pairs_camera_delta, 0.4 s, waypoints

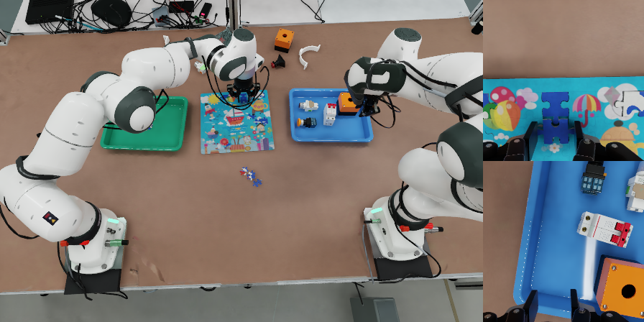R 445 -189 1092, 1 41 91, -18 -90 41, 36. L 10 -270 1283, 2 41 91, 100 -5 0, 41. Camera 1076, -1 -41 -91

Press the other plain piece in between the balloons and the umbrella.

R: position x=+0 y=+0 z=+1 rotation rx=+0.1 ry=+0.1 rz=+0.2 grip=+1 | L: position x=+0 y=+0 z=+0 rotation rx=-0.2 ry=-0.3 rz=-0.3 grip=-8
